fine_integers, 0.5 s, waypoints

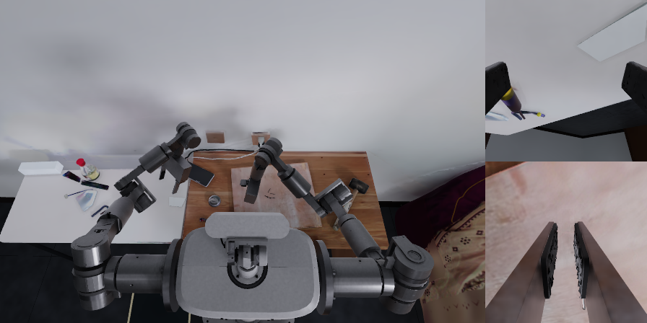R 412 -5 69, 3 14 -99, 98 -21 0, 12. L 452 371 78, -36 35 -87, -71 -71 0, 93. Camera -123 -4 1251, 51 3 -86, 2 -100 -2
41249,-500,6927,-23638,-19153,-1662,1237,45242,37074,7752,-26414,10904,7110,9302

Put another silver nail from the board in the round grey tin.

41397,-11920,6171,-22825,-21605,-17,1025,45256,37502,7714,-26372,10897,7145,9363
